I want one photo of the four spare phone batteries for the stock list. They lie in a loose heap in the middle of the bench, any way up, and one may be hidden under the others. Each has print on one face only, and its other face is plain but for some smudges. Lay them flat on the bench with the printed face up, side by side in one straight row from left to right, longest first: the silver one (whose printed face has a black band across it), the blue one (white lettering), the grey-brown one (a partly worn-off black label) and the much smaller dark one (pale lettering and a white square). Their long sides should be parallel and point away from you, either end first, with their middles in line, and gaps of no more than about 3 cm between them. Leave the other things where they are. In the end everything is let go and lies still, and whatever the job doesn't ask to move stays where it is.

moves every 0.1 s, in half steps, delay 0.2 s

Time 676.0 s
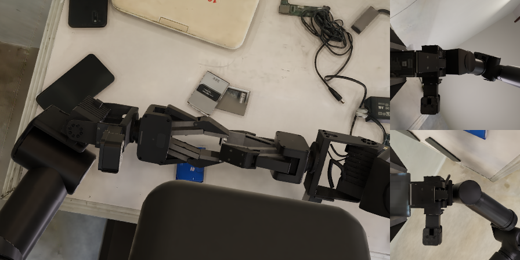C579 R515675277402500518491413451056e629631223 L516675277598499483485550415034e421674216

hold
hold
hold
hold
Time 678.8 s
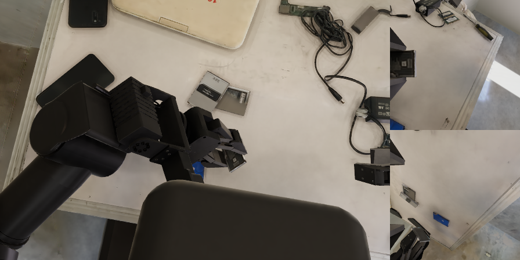C579 R574684271423563514438432461075e636606199 L522689275566574488429557459034e422674233

R499496502 L531514494517518527490e532496568
L531516494515518527490e530490577
L524520498516520531490
L524520498516520531490
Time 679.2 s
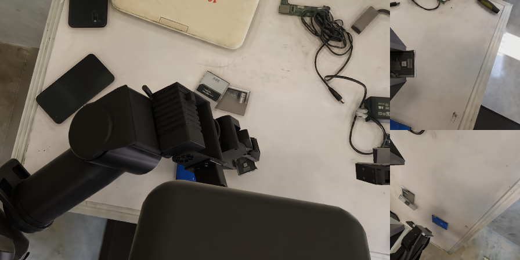C579 R574684271425565514436434461075e636606199 L527693274549587491415545474034e429675243

L528518495513520528490e546480575
L528518495511522528490e545472579
L521520501512522532490
L525520500512520532490
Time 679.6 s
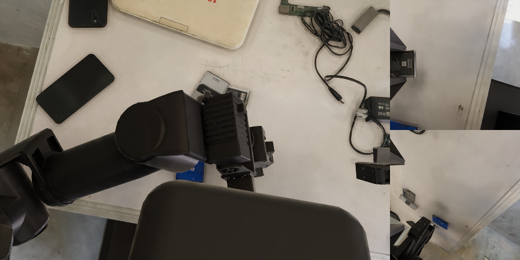C579 R574683271425565514436434461075e636606199 L531698273527596494404527490034e438672256

L526526497509520527490e551454578
L521530503508518523490
L517526504507512519490
L514522496503506510490e523474531
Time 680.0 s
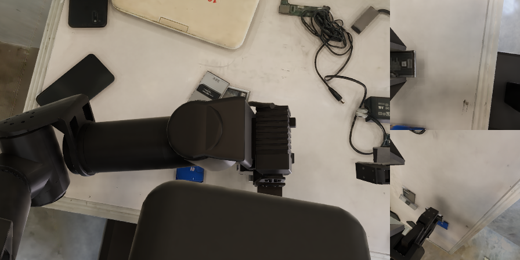C579 R574683271425565514436434461075e636606199 L535703272506600498400507504034e447666269

L508518500e506474531
L502516506
L501516504
L502514499
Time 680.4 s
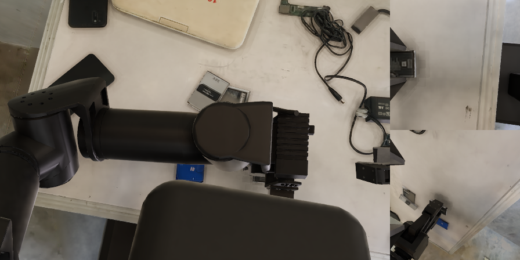C579 R574683271425565514436434461075e636606199 L537708272501600499400501508034e452661275

L503512497e502472531
L503512497e503466536
L498510509
L499508504
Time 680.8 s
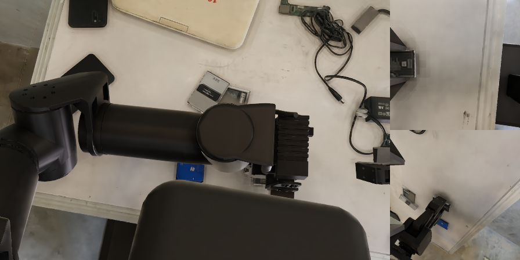C579 R574683271425565514436434461075e636606199 L538711271501600498400501508034e452659277

L500506500e504486514
Le504486514
L499500504
hold
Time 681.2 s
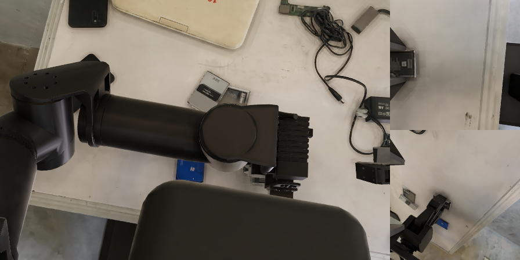C579 R574683271425565514436434461075e636606199 L538712272500600499400500508034e452656280

hold
hold
L500498500500500500540
L500494500500500500540
L494474508502502499540
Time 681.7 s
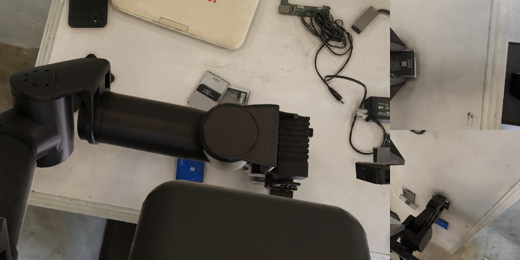C579 R574683271425565514436434461075e636606199 L537712272500600499400500508037e452655281

L488458518502502499529e491456537
L477456539501510498516e474438550
L466462560503520497508
L464470561501518498500
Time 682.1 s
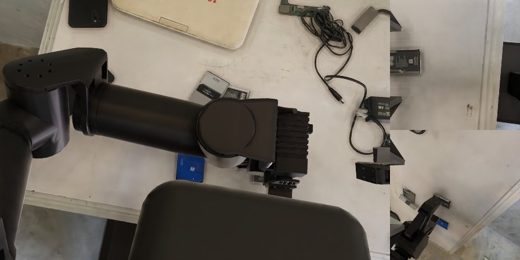C579 R574683271425565514436434461075e636606199 L536707273501600498401501510083e450651285

L467478562501516496500
L461486566503518495500e458446528
L456490569503518495500e459446525
L455498572503520497500
